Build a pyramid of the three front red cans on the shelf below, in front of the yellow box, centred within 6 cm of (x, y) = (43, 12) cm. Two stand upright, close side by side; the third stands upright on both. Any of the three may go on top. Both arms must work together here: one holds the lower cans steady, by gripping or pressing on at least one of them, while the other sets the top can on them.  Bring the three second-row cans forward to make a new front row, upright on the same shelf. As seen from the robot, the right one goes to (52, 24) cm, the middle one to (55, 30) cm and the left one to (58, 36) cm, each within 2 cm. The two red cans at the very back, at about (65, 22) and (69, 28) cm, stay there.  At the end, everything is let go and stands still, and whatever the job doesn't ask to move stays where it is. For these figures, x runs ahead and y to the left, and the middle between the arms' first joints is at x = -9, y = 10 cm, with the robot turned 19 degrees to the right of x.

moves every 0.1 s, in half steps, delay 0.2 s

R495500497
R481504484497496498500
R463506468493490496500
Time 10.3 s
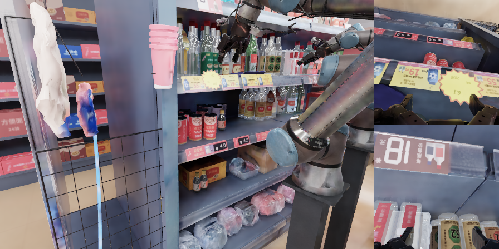C515 R680495582444553564424498435088 L542495470470587538423501436087

R441510446490484494500
R423512426486480492500
R411512407486476489500
R402510392485474486500
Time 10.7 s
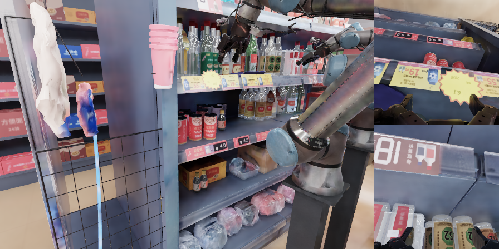C515 R675496578442556559427498431088 L542495470470587538423501436087

R402506380488474486500
R403500374489474487500
R410492371493476489500
R419486374496478491500
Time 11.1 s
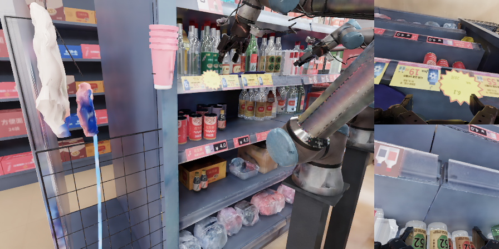C515 R663497564439563549435497424088 L542495470470587538423501436087

R428482382500482493500
R442480395500484496500
R455480412501488498500
R466484435501492498500
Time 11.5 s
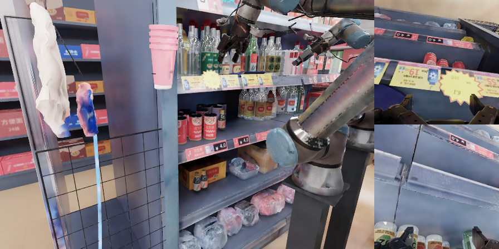C515 R653496549438566543442498419088 L542495470470587538423501436087

R479488457
R488492477
R494496487
R498496496
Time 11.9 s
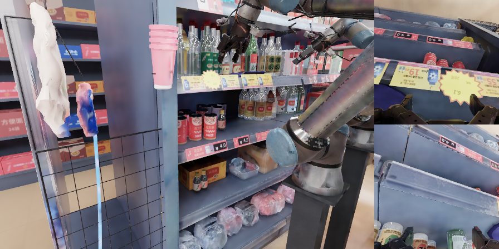C515 R649494542437566541445499417088 L542495470470587538423501436087

R498498499
hold
R498500499
R493502496498498499500
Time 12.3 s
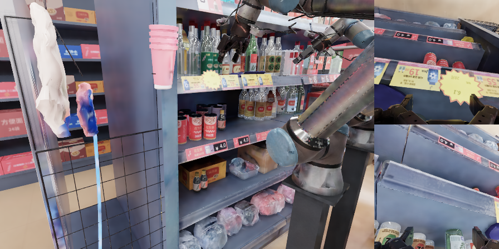C515 R649494541437566541445499417088 L542495470470587538423501436087

R485508491497496498500
R474514485493494496500
R462520477491492492500
R447528468489492491500
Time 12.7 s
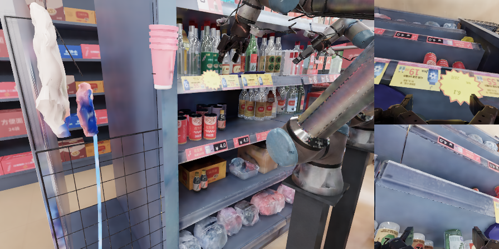C515 R648494541437567539446498416088 L542495470470587538423501436087

R432534457490490489500
R416540445490490489500
R402544430491488488500
R389548412493488489500
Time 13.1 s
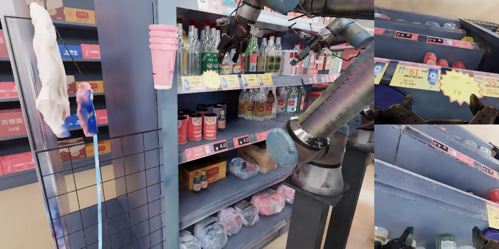C515 R641498537438571534449497414088 L542495470470587538423501436087

R380552393496488491500
R376556372500488493500
R375558350500490496500
R381558333503490499500
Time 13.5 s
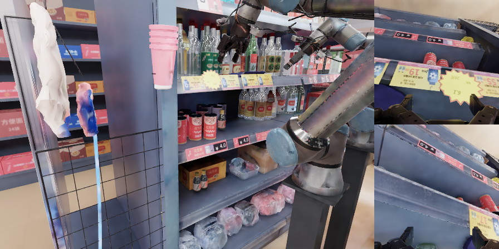C515 R628504526440575529453496412088 L542495470470587538423501436087

R389556319503490502500
R404554311504490505500
R421550310505490508500
R439546318504492509500
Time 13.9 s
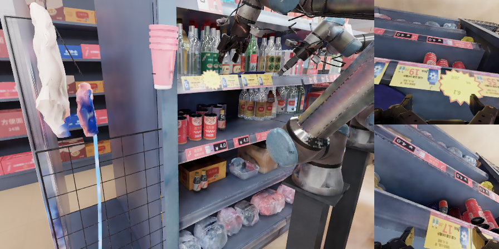C515 R613511506439575527457498410088 L542495470470587538423501436087

R455540335504492509500
R469532362502494508500
R480524397501496505500
R490516436
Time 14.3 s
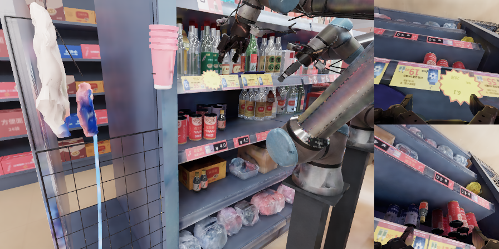C515 R606516485436572526460498408088 L542495470470587538423501436087

R494508464
R499504483
R500502493
hold
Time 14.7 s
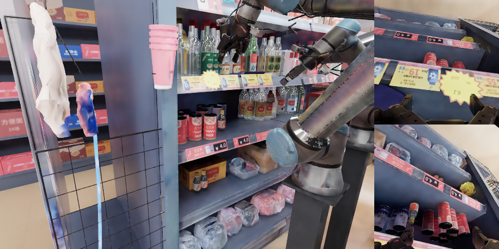C515 R605518477434571526461497408088 L542495470470587538423501436087

hold
R492502502
R469506505502502504500
R436514510503504507500
R397526515508506510500
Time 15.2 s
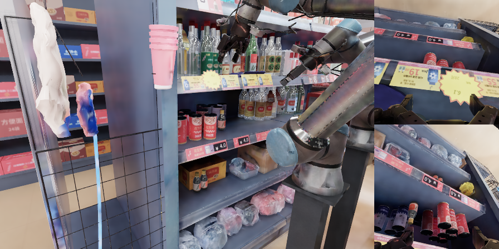C515 R604518477434571526461497408088 L542495470470587538423501436087

R361544521511510513500
R333566526513512517500
R313590528514516520500
R307616531515516521500
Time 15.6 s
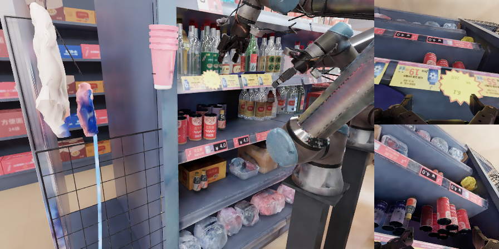C515 R591522478432567530458498409088 L542495470470587538423501436087

R311640531514518523500
R326660533514518523500
R348672532514518523500
R375674530514518520500
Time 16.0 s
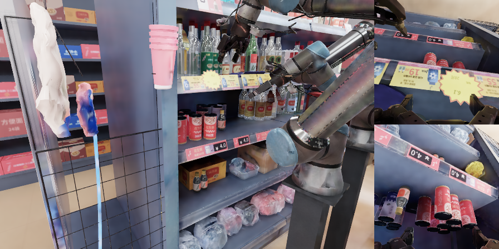C515 R567535482429559539452500412088 L542495470470587538423501436087

R402666527510516518500
R430644523510514515500
R454612519507510511500
R474574512505508508500
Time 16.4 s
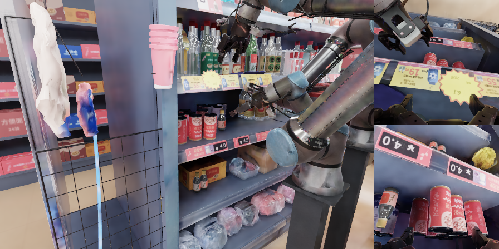C515 R552556485427550547446500416088 L542495470470587538423501436087

R486544508502504504500
R492522505
R496510502
R499506502
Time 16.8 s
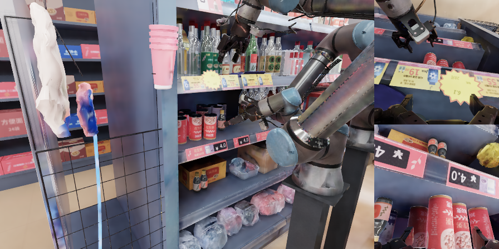C515 R549564487427547550444500417088 L542495470470587538423501436087

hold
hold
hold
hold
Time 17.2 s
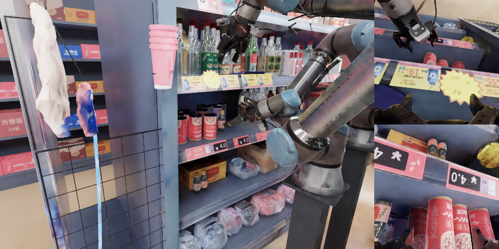C515 R549565487427547550444500417088 L542495470470587538423501436087

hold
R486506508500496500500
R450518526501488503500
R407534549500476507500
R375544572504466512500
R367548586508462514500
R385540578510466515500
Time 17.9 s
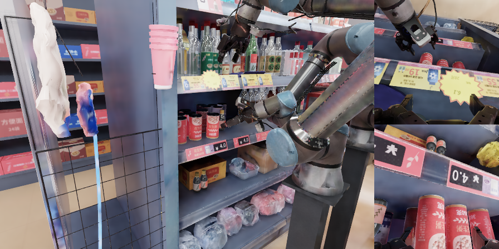C515 R542568491424546545449499414088 L542495470470587538423501436087

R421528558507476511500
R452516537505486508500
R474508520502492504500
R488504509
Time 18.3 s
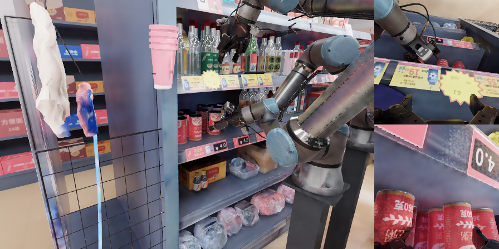C515 R529572499416540536460500408088 L542495470470587538423501436087

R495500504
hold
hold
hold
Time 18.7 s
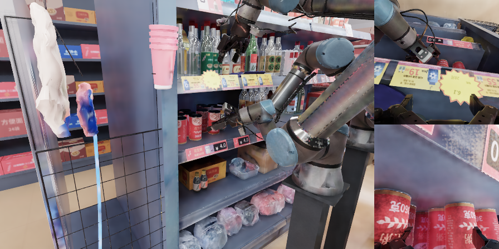C515 R528573501415540535462500408088 L542495470470587538423501436087

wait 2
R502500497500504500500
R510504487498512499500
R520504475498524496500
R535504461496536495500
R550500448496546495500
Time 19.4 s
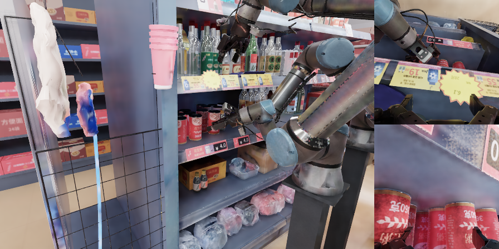C515 R528573500416540537459500409088 L542495470470587538423501436087

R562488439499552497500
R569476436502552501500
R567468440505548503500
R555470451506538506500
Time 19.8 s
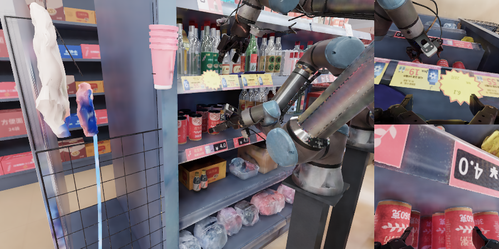C515 R534573494426542552442499418088 L542495470470587538423501436087

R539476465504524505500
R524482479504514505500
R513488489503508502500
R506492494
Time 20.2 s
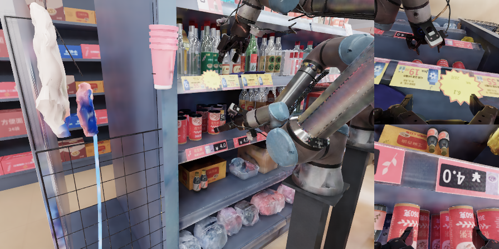C515 R541571489434540563431500427088 L542495470470587538423501436087

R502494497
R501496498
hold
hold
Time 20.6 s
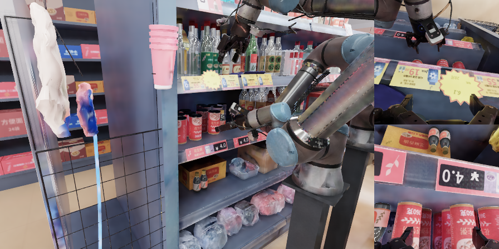C515 R541570488434539565430500429088 L542495470470587538423501436087

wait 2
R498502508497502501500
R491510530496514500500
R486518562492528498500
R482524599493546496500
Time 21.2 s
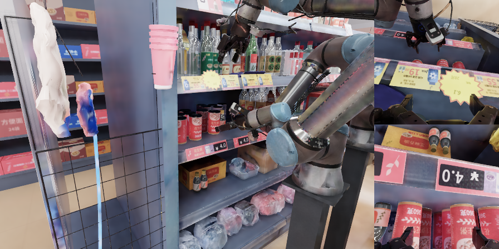C515 R541570488435539565429500429088 L542495470470587538423501436087

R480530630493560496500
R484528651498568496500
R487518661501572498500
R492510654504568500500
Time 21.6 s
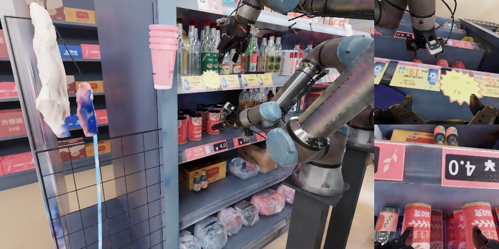C515 R539572500449542575417499445088 L542495470470587538423501436087

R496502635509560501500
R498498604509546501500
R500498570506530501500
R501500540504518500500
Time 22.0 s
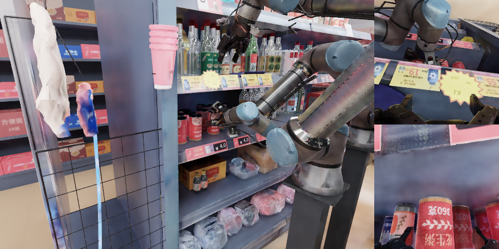C515 R538573518472541587405500469088 L542495470470587538423501436087

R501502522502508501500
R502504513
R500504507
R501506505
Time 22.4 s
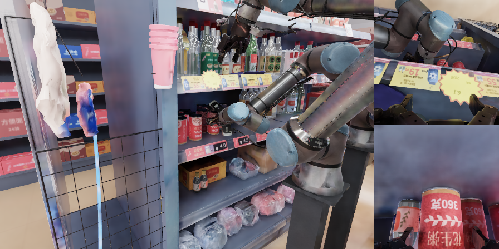C515 R538572522478539589403500476088 L542495470470587538423501436087

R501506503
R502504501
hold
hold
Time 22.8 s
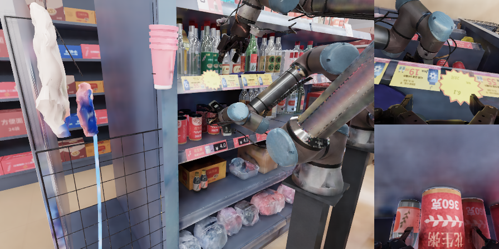C515 R538572523478539589403499476088 L542495470470587538423501436087

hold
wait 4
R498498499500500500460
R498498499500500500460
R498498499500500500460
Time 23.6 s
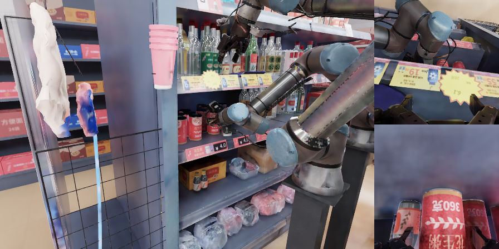C515 R538573523478539589403500476088 L542495470470587538423501436087

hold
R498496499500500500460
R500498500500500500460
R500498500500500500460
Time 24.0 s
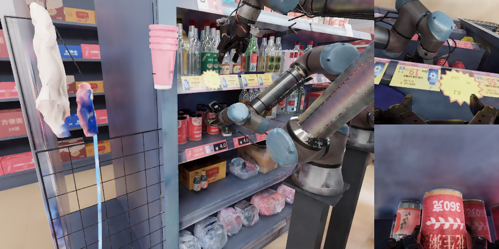C515 R538573523478539589403500476065 L542495470470587538423501436087

R500498500500500500460
R501482498
R501466494
R501468494
R501474494
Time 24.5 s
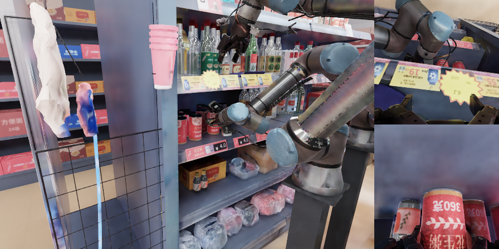C515 R538572523478539589403500476065 L542495470470587538423501436087

R502484497
R501492498
R501496498
hold
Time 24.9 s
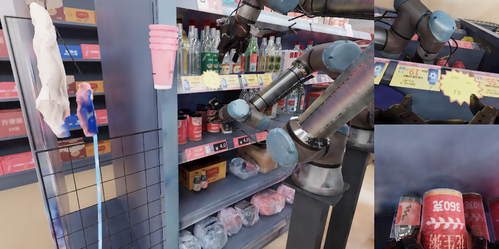C515 R538569522478539589403500476065 L542495470470587538423501436087

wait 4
R506500494
R521498477498494499490
R545496452494484499490
R574492423492474498490
R604488397488464497490
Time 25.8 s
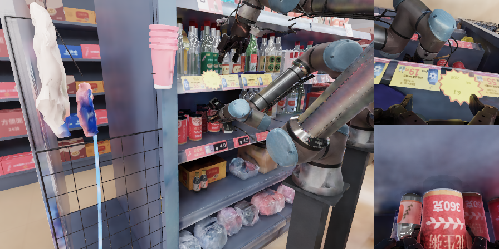C515 R540569520477539589403500475065 L542495470470587538423501436087

R634484378488456497490
R658482369488450497490
R675478367489446498490
R683478374489446498490
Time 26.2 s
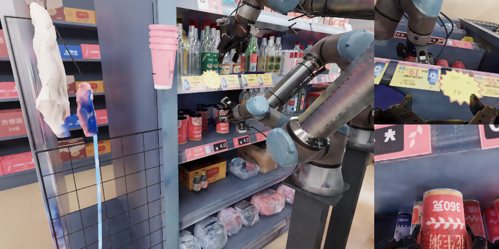C515 R553567508465544583408500461065 L542495470470587538423501436087

R676478389491448499490
R657480410494454499490
R622484433497464501490
R580490457497476501490
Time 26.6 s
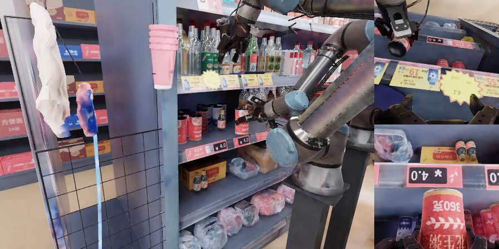C515 R574564493448547571419498442065 L542495470470587538423501436087

R548494475500486500490
R524498487500494500490
R511500493
R505500496
